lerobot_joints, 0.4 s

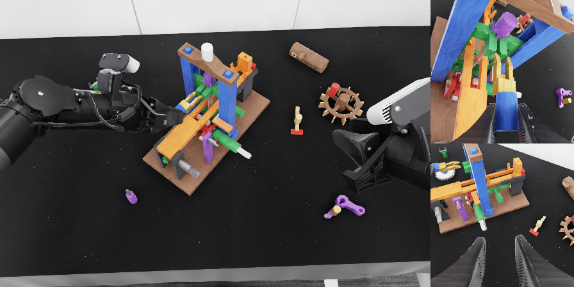R joints 28 49 -61 0 54 0, 223 -178 298, 68 41 -61, 50 -86 -2, 24. L joints -18 86 -66 -53 48 39, 332 70 189, 29 -73 -62, -55 -66 51, 18. Camera 2 -3 704, 47 0 -88, -4 -100 -2
{"right_j1.pos": 28.2, "right_j2.pos": 49.2, "right_j3.pos": -61.2, "right_j4.pos": 0.0, "right_j5.pos": 53.6, "right_j6.pos": -0.2, "right_grip.pos": 24, "left_j1.pos": -17.8, "left_j2.pos": 86.5, "left_j3.pos": -65.7, "left_j4.pos": -53.3, "left_j5.pos": 48.4, "left_j6.pos": 39.2, "left_grip.pos": 17}

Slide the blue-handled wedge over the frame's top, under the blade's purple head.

{"right_j1.pos": 28.2, "right_j2.pos": 49.2, "right_j3.pos": -61.2, "right_j4.pos": 0.0, "right_j5.pos": 53.6, "right_j6.pos": -0.2, "right_grip.pos": 25, "left_j1.pos": -18.1, "left_j2.pos": 87.4, "left_j3.pos": -66.5, "left_j4.pos": -53.8, "left_j5.pos": 47.9, "left_j6.pos": 39.9, "left_grip.pos": 0}
